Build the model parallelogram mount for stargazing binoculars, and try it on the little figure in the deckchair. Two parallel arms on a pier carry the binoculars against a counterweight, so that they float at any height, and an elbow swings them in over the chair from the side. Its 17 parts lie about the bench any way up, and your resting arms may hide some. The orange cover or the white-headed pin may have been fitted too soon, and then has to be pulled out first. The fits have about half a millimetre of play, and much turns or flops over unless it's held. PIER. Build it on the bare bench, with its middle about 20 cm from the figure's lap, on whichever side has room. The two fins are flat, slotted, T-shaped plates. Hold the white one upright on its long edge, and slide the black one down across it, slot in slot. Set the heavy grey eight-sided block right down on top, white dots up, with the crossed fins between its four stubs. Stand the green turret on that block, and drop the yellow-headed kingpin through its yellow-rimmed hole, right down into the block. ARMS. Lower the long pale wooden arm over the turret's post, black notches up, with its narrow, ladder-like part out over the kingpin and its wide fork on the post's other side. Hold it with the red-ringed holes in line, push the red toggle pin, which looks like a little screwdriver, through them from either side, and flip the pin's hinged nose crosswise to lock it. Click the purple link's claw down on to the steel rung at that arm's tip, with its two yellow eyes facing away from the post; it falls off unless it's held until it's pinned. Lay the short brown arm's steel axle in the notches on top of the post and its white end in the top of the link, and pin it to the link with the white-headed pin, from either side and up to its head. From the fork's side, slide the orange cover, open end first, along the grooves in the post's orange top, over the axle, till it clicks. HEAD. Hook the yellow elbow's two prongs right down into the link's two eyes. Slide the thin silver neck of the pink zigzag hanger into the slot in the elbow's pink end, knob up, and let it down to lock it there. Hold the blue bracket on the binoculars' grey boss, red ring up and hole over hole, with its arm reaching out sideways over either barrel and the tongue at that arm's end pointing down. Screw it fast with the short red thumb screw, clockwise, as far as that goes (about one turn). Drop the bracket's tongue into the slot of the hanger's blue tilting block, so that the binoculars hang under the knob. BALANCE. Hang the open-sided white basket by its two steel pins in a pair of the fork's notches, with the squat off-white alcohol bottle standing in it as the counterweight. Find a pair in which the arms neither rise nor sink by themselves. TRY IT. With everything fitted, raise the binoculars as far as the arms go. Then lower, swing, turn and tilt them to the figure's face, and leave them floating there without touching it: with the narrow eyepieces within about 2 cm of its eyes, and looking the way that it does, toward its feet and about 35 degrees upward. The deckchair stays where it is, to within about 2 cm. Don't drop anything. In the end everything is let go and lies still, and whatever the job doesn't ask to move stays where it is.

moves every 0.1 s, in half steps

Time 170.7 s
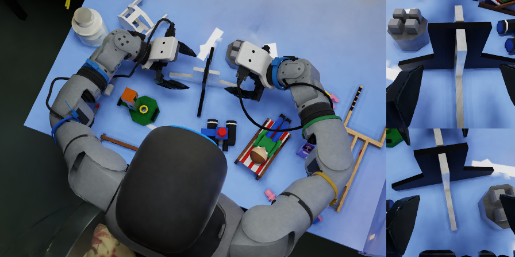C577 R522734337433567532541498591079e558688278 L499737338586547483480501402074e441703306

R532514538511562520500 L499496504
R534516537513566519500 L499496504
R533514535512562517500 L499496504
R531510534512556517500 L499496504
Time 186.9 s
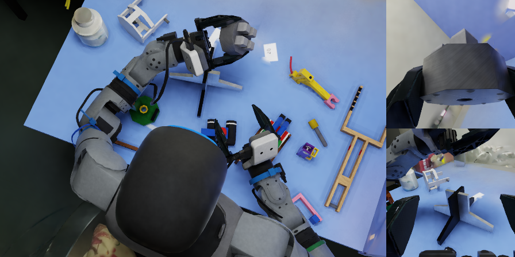C577 R520715308463504593593509537080e558702226 L524695341595472513529569434064e453712303

R477528489494514477500
R482522489494508483500
R486514490497504492500
R489508491
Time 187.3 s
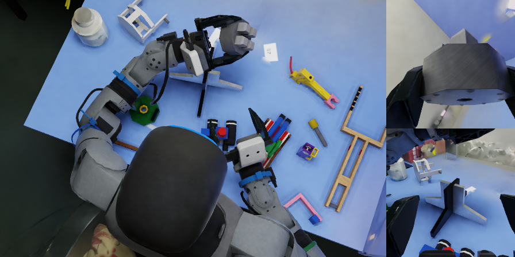C577 R519717308469509595595500531080e557704226 L524695341595472513529569434064e453712303

R489504493
R492504494
R492504494
R492504494
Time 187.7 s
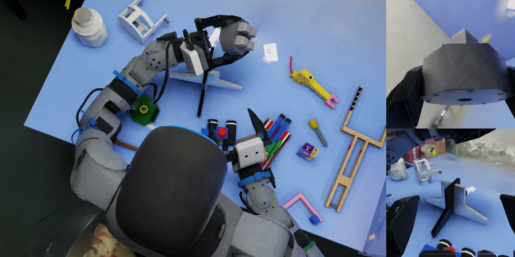C577 R518718307469509595595500531080e556704226 L524695341595472513529569434064e453712303

R494504494
R496502495
hold
hold
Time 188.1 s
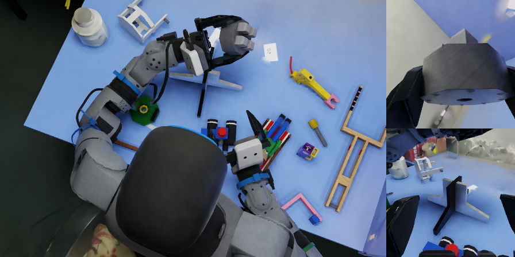C577 R518718307469509595595501531080e556704225 L524695341595472513529569434064e453712303

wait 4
L497504499506502504490
L497508497511504507490
L492518494523508518490
L490528495534510526490
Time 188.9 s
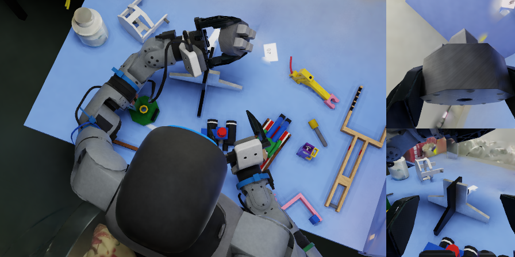C577 R518718307469509595595501531080e556704225 L523696341597477507523576439064e452710304

L485538494546514537490
L484542495552516539490
L482544496555518543490
L480546496555516544490
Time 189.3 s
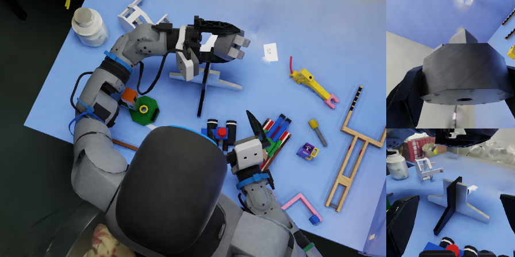C577 R518718307469509595595501531080e556704225 L521701339600499491497594466064e452704310

L478546499555516544490
L480544503553514545490
L481540506553514545490
L480538509555512543490
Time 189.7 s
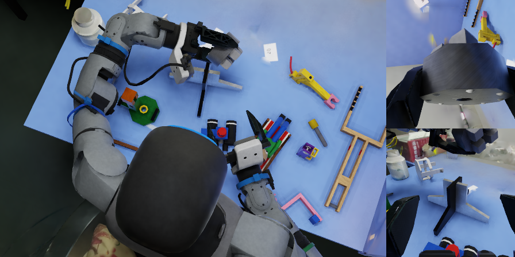C577 R518718307469509595595501531080e556704225 L518708337594530483469595502064e453698314

L479536512555512543490
L480534511557512542490
L482526515556512540490
L482526515558510539490
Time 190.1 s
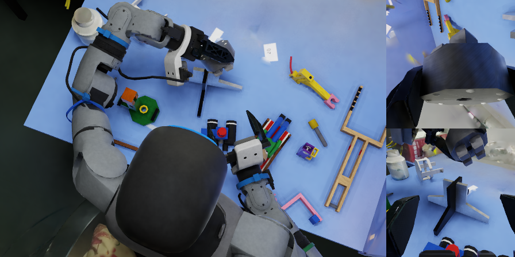C577 R518718307469509595595501531080e556704225 L515714336580558485450578538064e453694316

L481528517559510541490
L481530517559510541490e484480503
L481530517560510541490e486478503
L479532520560508539490
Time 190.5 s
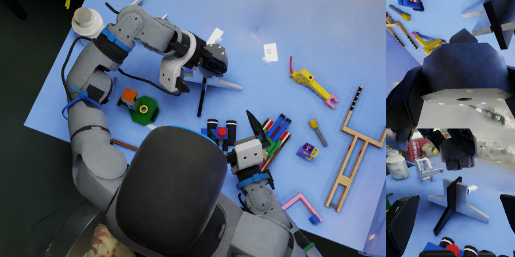C577 R518718307469509595595501531080e556704225 L511719336561579500442545568064e451691316

L484532516557508536490
L486526520553506532490
L487520524547502526490
L489516523539500521490
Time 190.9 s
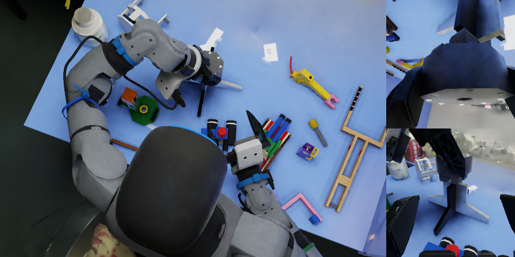C577 R518718307469509595595501531080e556704225 L509724335546587516446513583064e451691316

L491510524530496513490e494492502
L494506525522492507490e494490500
L496502527516488503490
L498498526510486499490
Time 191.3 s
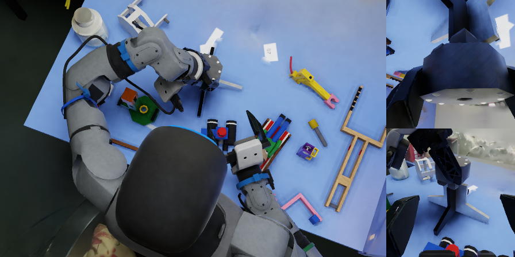C577 R518718307469509595595501531080e556704225 L508726334541589522449502586064e451690316

L499494528509486497490
L499490528507486496490
L499492528507486496490
L499492528507486496490
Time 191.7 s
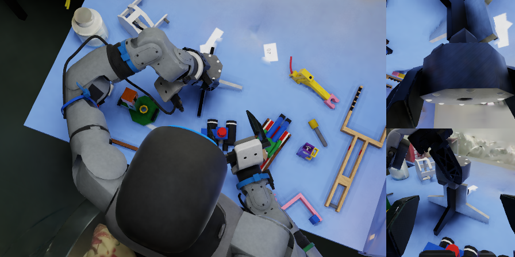C577 R518718307469509595595501531080e556704225 L508726335541588524448501585064e451690316

L498494524505488496490
L498496518503492497490
L499496509
hold
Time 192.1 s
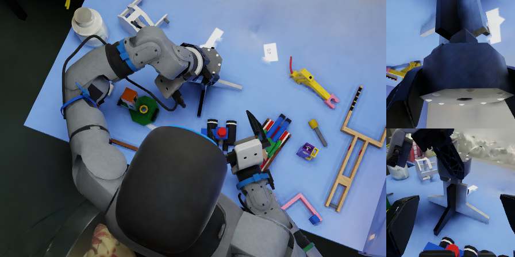C577 R518718307469509595595501531080e556704225 L508725338541587528444499583064e451690316

hold
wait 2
R507500496500504500500 L502502499
R516500490500506500500 L504504501
R533498480502512499500 L505506502
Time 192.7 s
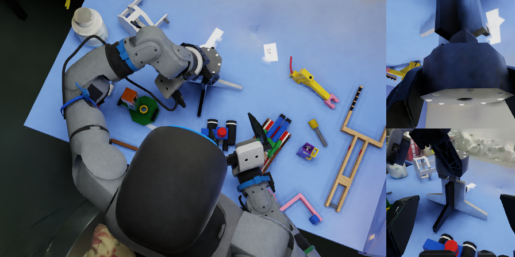C577 R519719305471510595596501529080e556703223 L508725338541587528444500583064e451690316

R547494476504516501500 L507506502499502498490
R548492475506518500500 L504506501
R545492478508518499500 L504502499
R535494484506512500500
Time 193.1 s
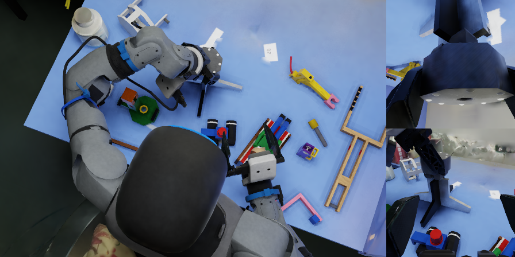C577 R527718301480508598598501519080e556698218 L508726338541587528444501583064e451690316

R526496489504508499500
R515498495
R508500499
R504502501
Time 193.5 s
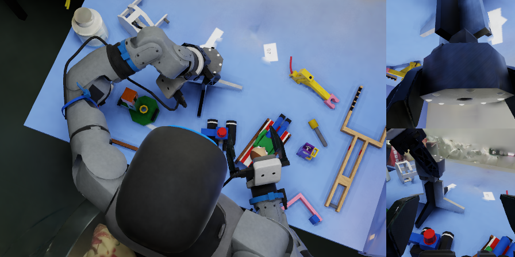C577 R529717300483506598598500518080e556697217 L508726338542587527444501583064e451691316

R504502501
R504502501
R504504499
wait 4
L500504500
L501510502501500497490
L501514502
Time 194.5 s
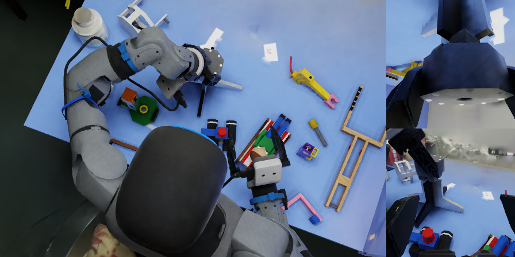C577 R529717300483506598599500517080e556697217 L509727338542587527445501583064e451691316

L499518503
L501514502
L501516502
L500518500
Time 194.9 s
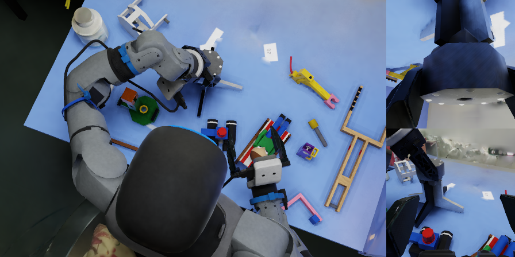C577 R529717300483506598599500517080e556697217 L509729338543586527445501583064e451693316

L500514500
L500512500
L500512500
L500516500
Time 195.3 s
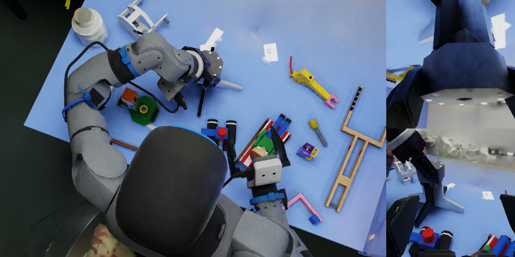C577 R529717300483506598599500517080e556697217 L509731338543586528445501583064e451693315

L499516498
L499512498
L499510498
L497508499
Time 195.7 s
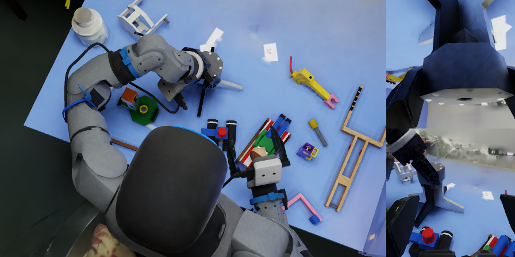C577 R529717300483506598599500517080e556697217 L509731338543586528445501583064e451694315

L497508499
L499508498
L497508497
L497508497
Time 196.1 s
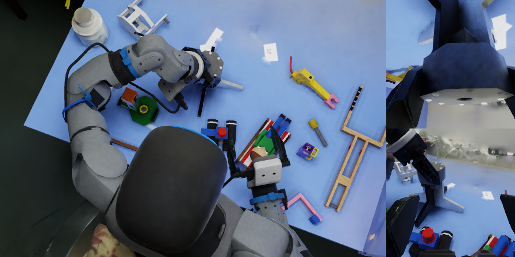C577 R529717300483506598599500517080e556697217 L509731338543586528444501583064e451694315

L497508497
L497506497
L497506497
L497506497
L497506497
L497506497
L497506497
L497504499499500503518
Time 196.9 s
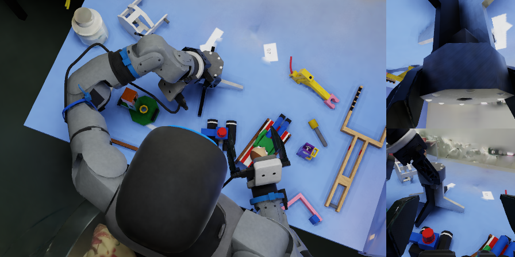C577 R529717300483506598599500517080e556697217 L509731338544585529444501583064e451694315

L497504499499500503518
L497504499499500503516
L497504497
L497502499
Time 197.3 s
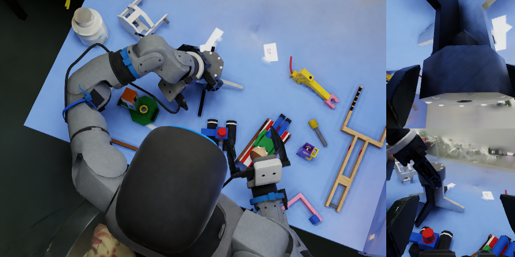C577 R529717300483506598599500517080e556697217 L509732338543586528444501583080e451694315

hold
hold
hold
hold
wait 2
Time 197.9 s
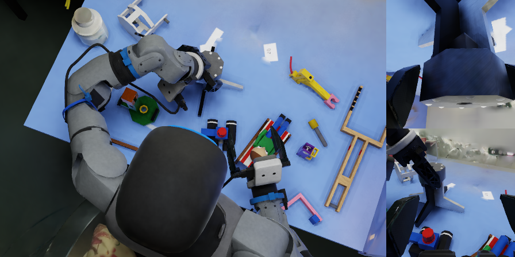C577 R529717300483506598599500517080e556697217 L509732338543586528444501583080e450694315

R500500500500500500464 L492498494
R500500500500500500464 L483498489
R500500500500500500477 L475496481
R500500500500500500495 L472494480
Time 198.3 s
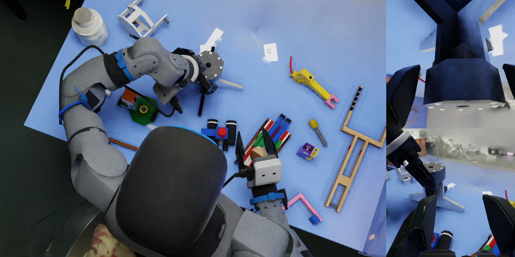C577 R529717300483506598599500517045e556697217 L505732336542586528444501583080e447694313

L468484473499500492500
L464474468495500487500
L460450457488500470500
L460428446483502457500
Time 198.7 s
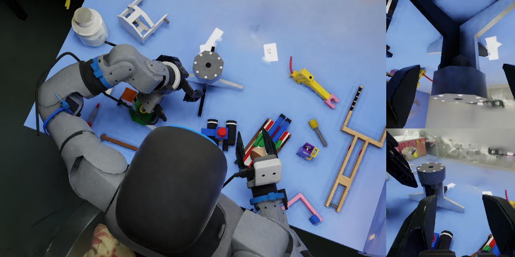C577 R529717300483506598599500517045e556697218 L497728330549584523443510582080e436692308

R487502505499496498500 L464418445481502451500
R475506508497490497500 L474412450485502450500
R451516517489478493500 L482418460487500456500
R429518522486466490500 L485422469492500458500
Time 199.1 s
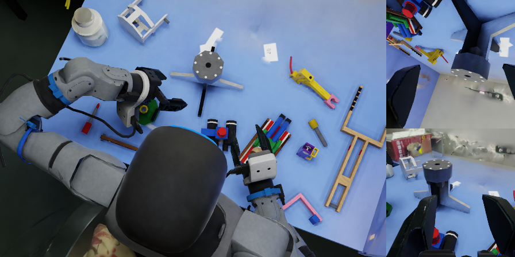C577 R525718302476510597597498524045e557699221 L490718320568572513448535578080e422685296

R404528529481454488500 L488422477492500458500
R390536529476448485500 L483422481493500460500
R379542531471444484500 L479412482489500455500
R377546529468442481500 L473410482484498453500
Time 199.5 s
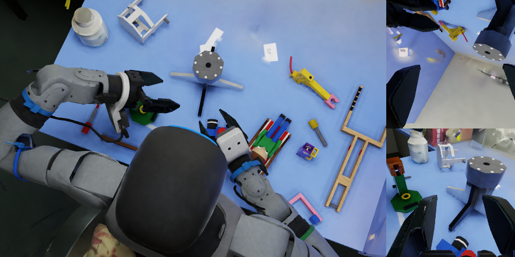C577 R506722309449522583584493553045e558706236 L488705316585553509459553574080e418688287

R378548527468440479500 L474410492479498450500
R382554526467440477500 L478410497476500449500
R396552523468446479500 L485412512472500448500
R407548524470452481500 L491412522471498446500e498484505
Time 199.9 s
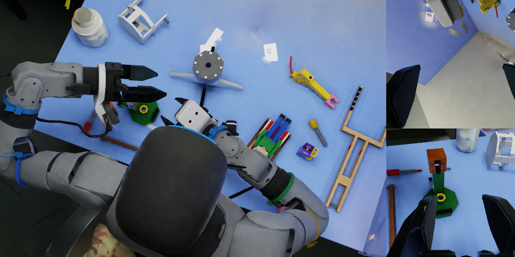C577 R485728315428540556560495580045e553710260 L485690317597525504478572566080e418690285

R426540519476462485500 L499408540470498445500e500472519
R441532518481470488500 L506406555467498441500
R463522515489480491500 L509408564467498441500
R473512514492486494500 L511416568466496444500
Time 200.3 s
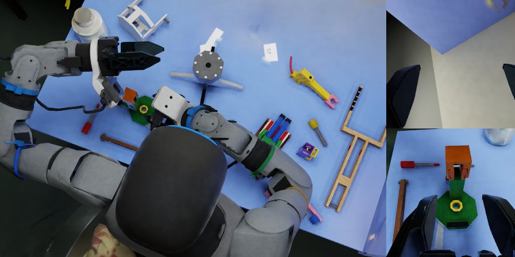C577 R475733317423550539545500590045e546708272 L486673325600492503506584554080e419686290

R486504509497492497500 L509432563469496453500
R490496508 L506446555472496461500
R496492506 L502468542478496474500
R496488506 L500480532483496481500
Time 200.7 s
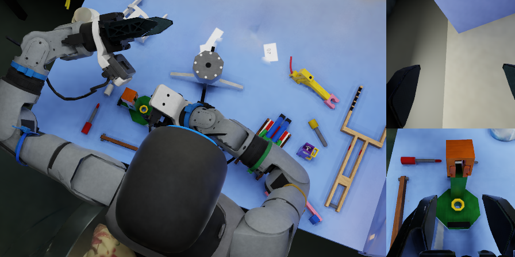C577 R474735317423552536543501590045e545708274 L488663333595470506524587543080e422683295

R496488506 L498494520489498491500
R496488506 L498498511492498496500
R498490505 L498504507
R499492504 L499502503
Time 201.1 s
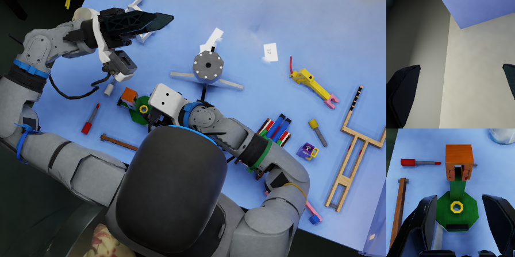C577 R474734318422551536542500591045e545707274 L488662334594467507527587541080e422683296

R499496503 L499502503
L497502503
hold
hold
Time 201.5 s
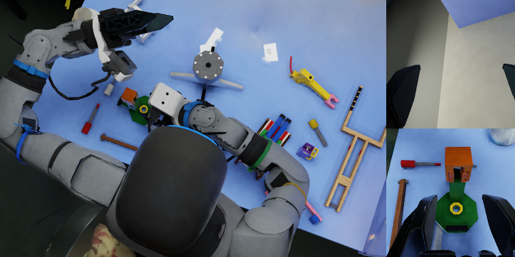C577 R474734318422551536542500591045e544707274 L488662335594468508526588540080e422683296

hold
hold
hold
hold
R492506503500500500492
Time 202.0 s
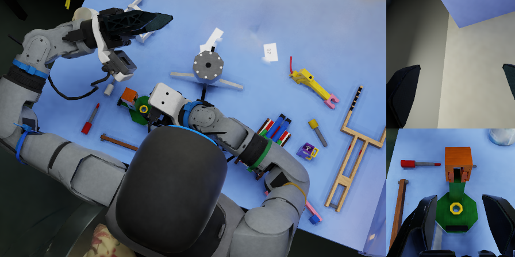C577 R474734318422551536542500591043e544708275 L488662335594468508526588540080e422683296

R487512505500500500492
R478524510500500500495
R474534511
R473536514
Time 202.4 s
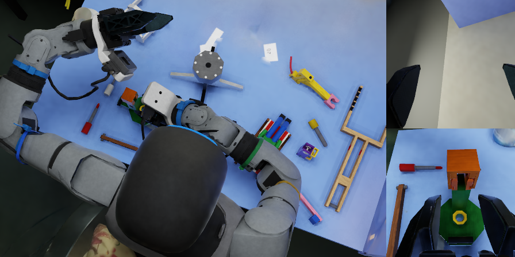C577 R469737320421550536542502591037e540709275 L488662335594468508526588540080e422683296

R477536512502500499500
R482532510
R486528509
R489522506
